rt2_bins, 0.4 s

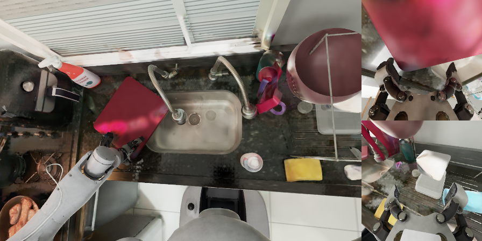R 359 -448 176, 89 37 -27, 37 -93 -3, 121. L 314 398 24, 22 -8 -97, 74 -63 22, 119. Camera 313 -9 879, 15 22 -96, 2 -98 -22

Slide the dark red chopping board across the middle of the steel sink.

0 128 128 128 128 128 128 0 133 119 128 126 130 133 6
